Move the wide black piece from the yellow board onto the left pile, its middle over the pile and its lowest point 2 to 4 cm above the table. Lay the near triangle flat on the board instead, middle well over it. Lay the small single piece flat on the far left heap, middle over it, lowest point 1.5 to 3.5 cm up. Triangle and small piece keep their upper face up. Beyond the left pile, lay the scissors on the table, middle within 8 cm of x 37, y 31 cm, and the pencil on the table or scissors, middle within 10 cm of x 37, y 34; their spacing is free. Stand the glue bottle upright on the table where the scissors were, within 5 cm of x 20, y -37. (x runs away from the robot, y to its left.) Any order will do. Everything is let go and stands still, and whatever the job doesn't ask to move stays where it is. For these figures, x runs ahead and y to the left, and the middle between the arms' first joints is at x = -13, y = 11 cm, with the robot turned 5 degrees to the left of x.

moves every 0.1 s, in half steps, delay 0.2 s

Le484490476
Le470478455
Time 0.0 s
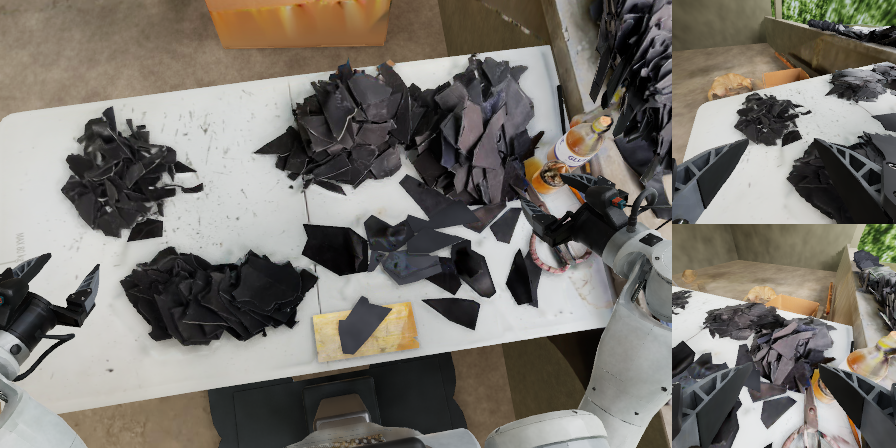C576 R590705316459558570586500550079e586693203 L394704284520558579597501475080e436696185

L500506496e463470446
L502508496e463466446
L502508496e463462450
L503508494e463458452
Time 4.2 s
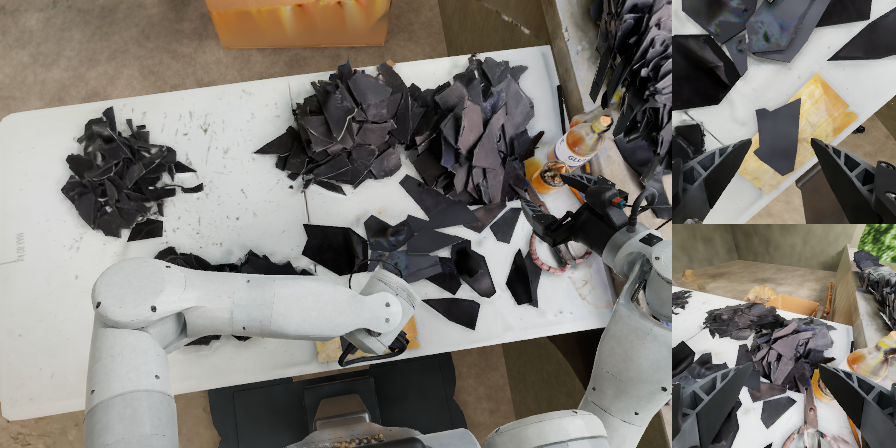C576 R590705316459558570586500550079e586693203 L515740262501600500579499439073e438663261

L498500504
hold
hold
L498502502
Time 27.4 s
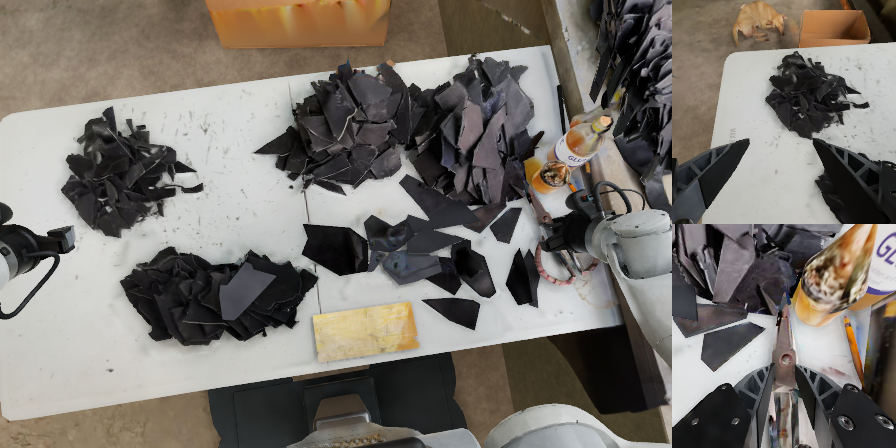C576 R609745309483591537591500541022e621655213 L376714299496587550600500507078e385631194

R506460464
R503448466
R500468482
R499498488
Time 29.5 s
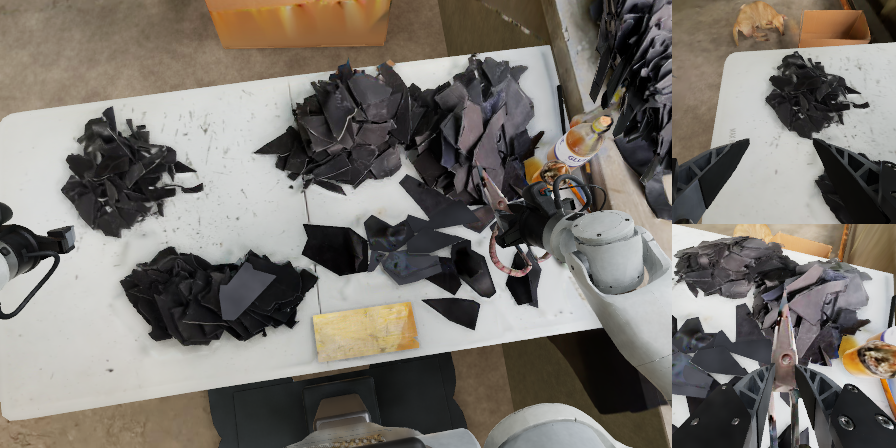C576 R577727312473583548588501548022e621656210 L376714299496587550600500507078e385631194

R364476539514488505490e477542570
R360474532512490505490e463556567
R363474523508490503490
R354474514504488504490
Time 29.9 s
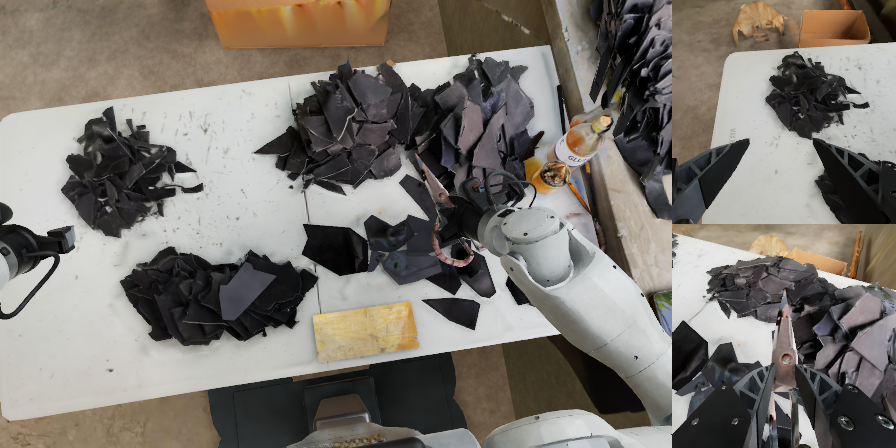C576 R550728317467580551584500554022e616665222 L376714299496587550600500507078e385631194

R353476504500488502490
R352478495496490500490e429544589
R349480499496490500490
R362476515498488496490
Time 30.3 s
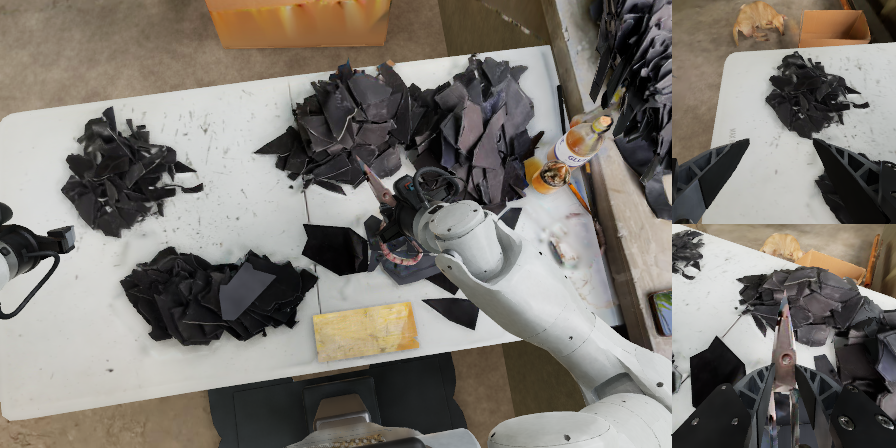C576 R523727315465582546580500560022e603679234 L376714299496587550600500507078e385631194

R359476524498488496490e408492620
R356476530498488496490
R359472542498488496490
R354480538494486495490e374458598
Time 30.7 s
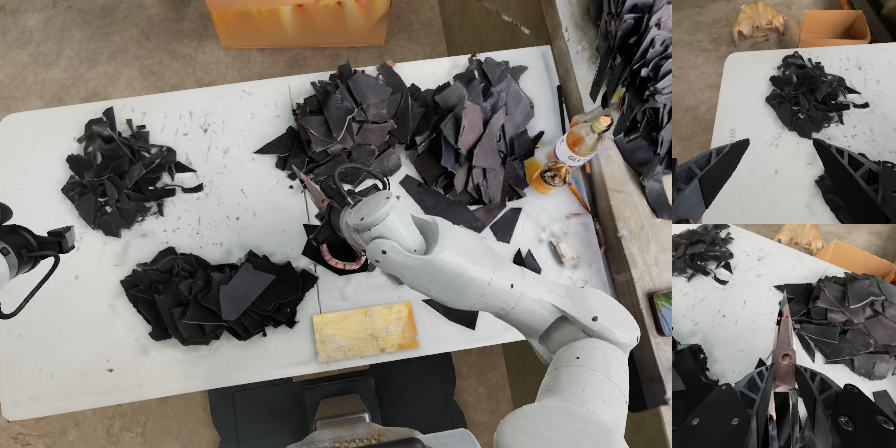C576 R495728315466586539575500566022e586680256 L376714299496587550600500507078e385631194

R361482547497488494490e371442588
R366480555499490494490
R379502548498490496490
R388526537496490496490e376438530
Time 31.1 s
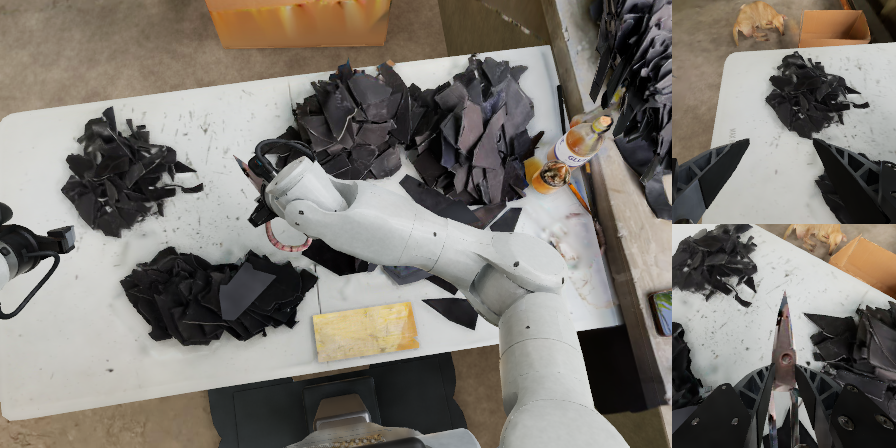C576 R469727322468589531570500572022e562674273 L376714299496587550600500507078e385631194

R423552525496494496490e402448516
R449556527502496496490
R477556514
R490546503
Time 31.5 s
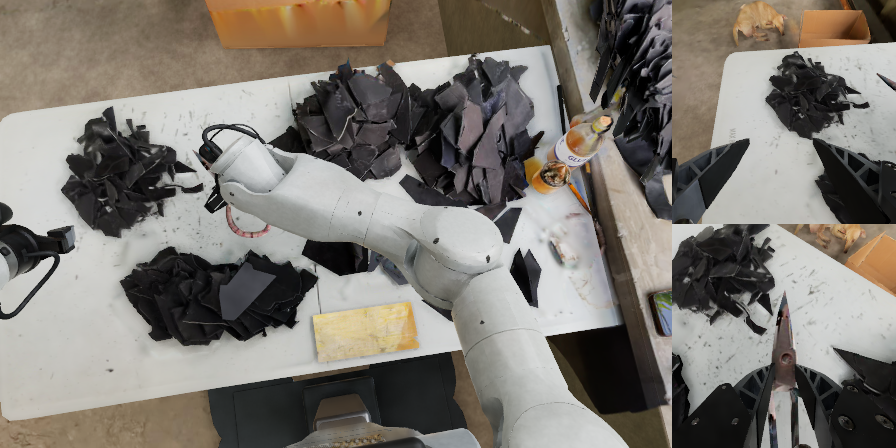C576 R450736328468591526565501576022e540665278 L376714299496587550600500507078e385631194

R496530502
R502520500
R500508500500500500518e496490504
R500504500500500500518e497488506
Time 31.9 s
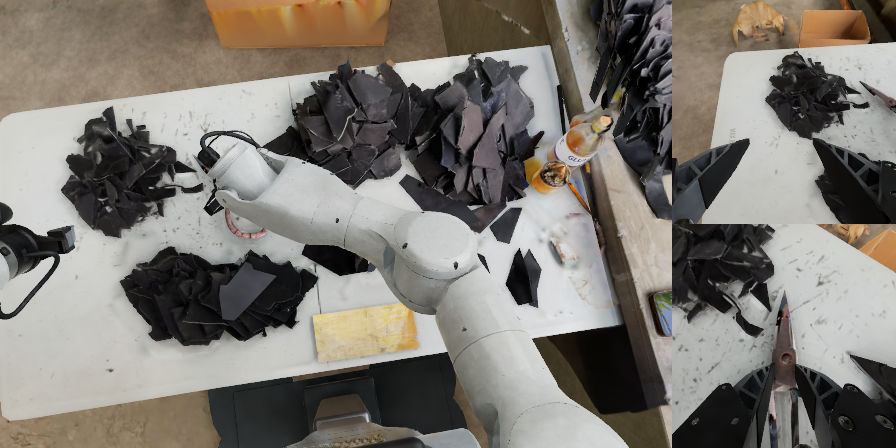C576 R448745329469591526565500576022e534664276 L376714299496587550600500507078e385631194

R501494508502500498514
R501496506
hold
hold
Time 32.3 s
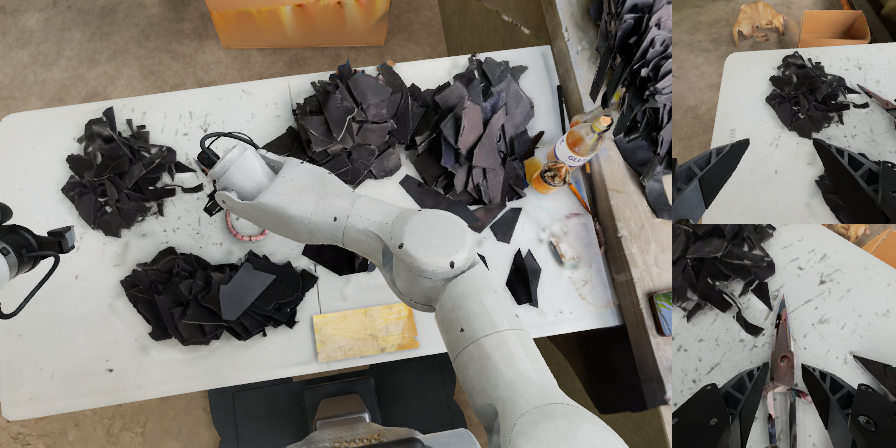C576 R448745329469591526565501576038e533663277 L376714299496587550600500507078e385631194

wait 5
R500478500
R500454500
R517420496502504502500
R537402490502506500500
R577424475502512498490e599496520
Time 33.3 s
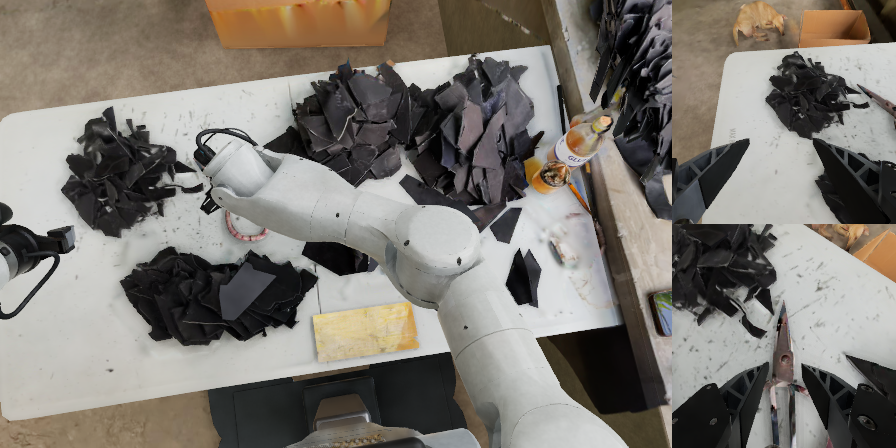C576 R448738329470592527565500576038e536662278 L376714299496587550600500507078e385631194

R608452462504518496490e617500512
R631478459505518492494
R633494455503520494500
R635506453503522494500
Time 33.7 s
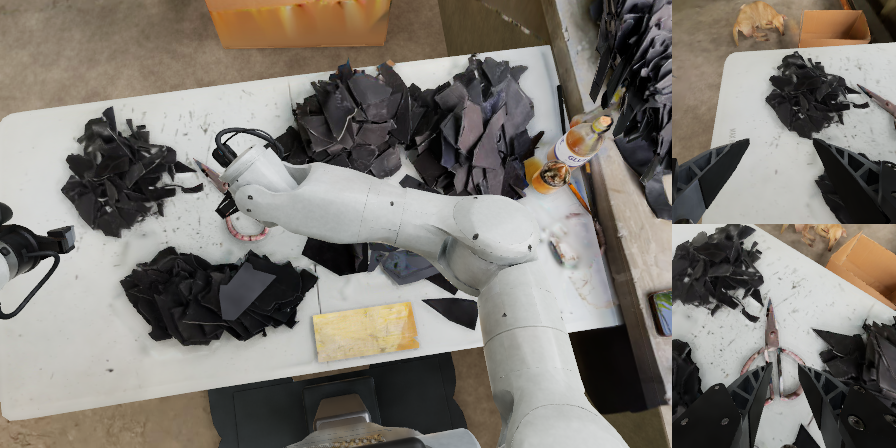C576 R464724322475591532572496569030e554661281 L376714299496587550600500507078e385631194

R637506453503522492500e611486479
R639506457501520492500e607476476
R639498472505520492500
R643498480505524492500
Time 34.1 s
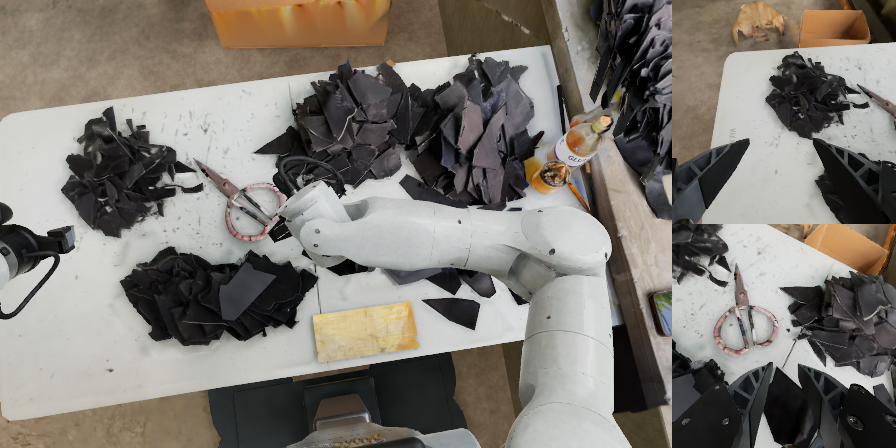C576 R490724311484592536581492558029e576662277 L376714299496587550600500507078e385631194

R645504478501524490500
R646504486501522490500
R645502492501522492500
R648502503501524492500
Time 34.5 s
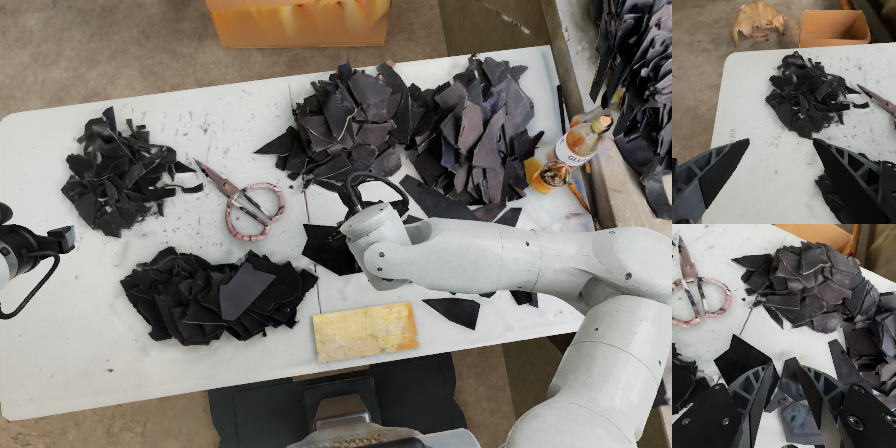C576 R517723307494591541588486545029e596657268 L376714299496587550600500507078e385631194

R648502511503524490500
R647500513503524490500
R645498512501524490500
R649498515501524490500
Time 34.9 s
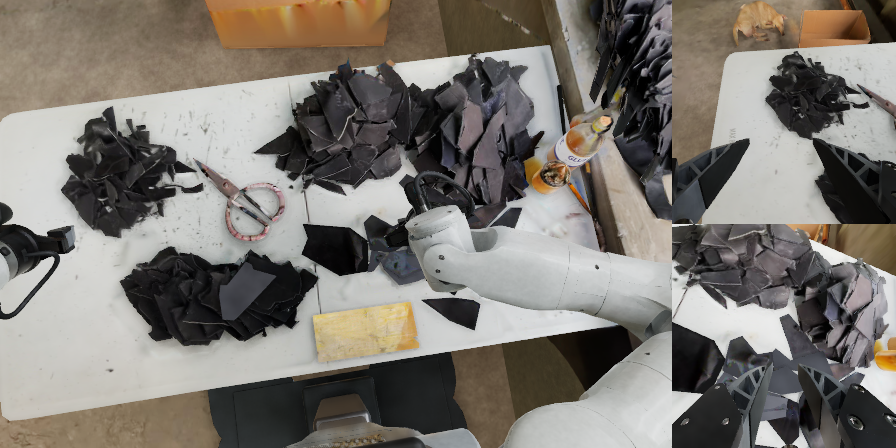C576 R545723308505591542593480531029e612648255 L376714299496587550600500507078e385631194

R649498517501522490500
R649498515499524490500
R647498514501524490500
R645496514501522490500
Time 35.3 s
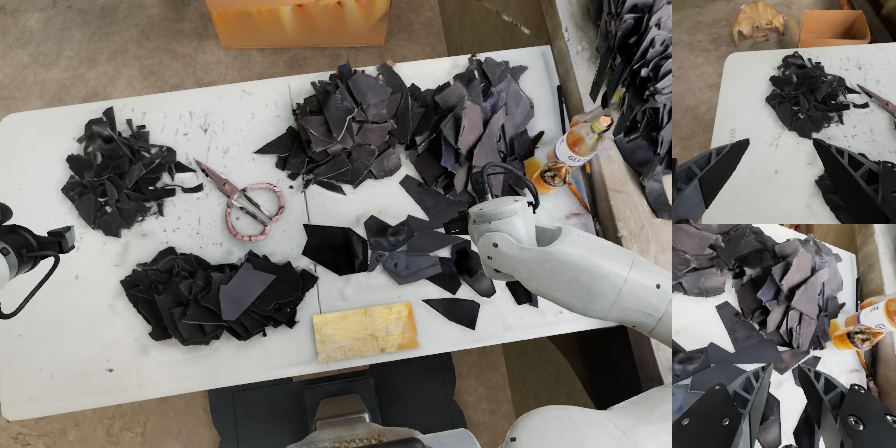C576 R572723311516590540595475517029e621639243 L376714299496587550600500507078e385631194

R646498510499522490500
R637504514499522490500
R629512517499520492500
R607530519501514494500
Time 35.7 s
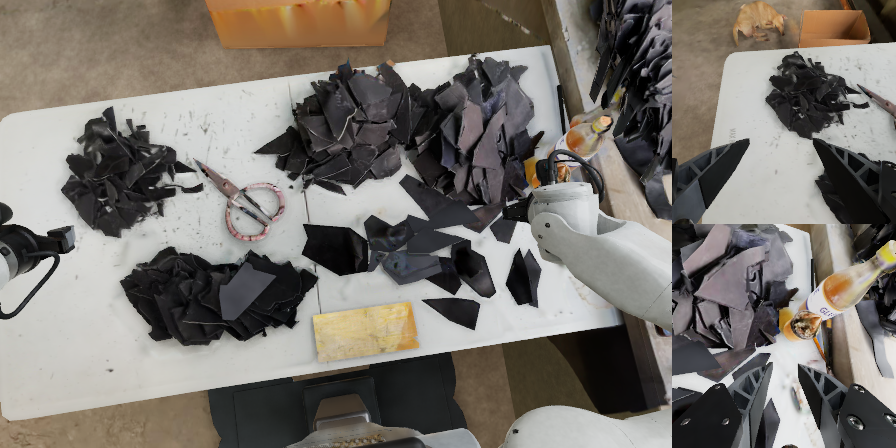C576 R600723314527589537595470502029e624633235 L376714299496587550600500507078e385631194

R593542519501512494500
R560558520498506498500
R538566524
R522562518
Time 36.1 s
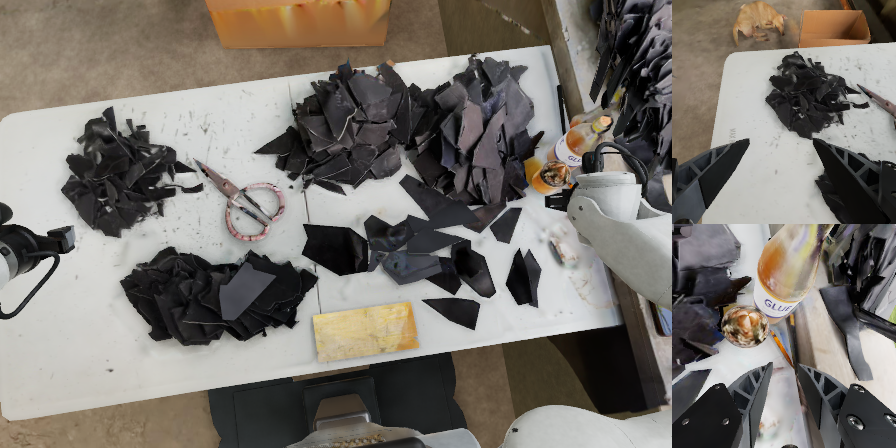C576 R622730319534587534594466493029e624634235 L376714299496587550600500507078e385631194

R517554516
R507530509e493528509
R500510502e498518498
R502518482
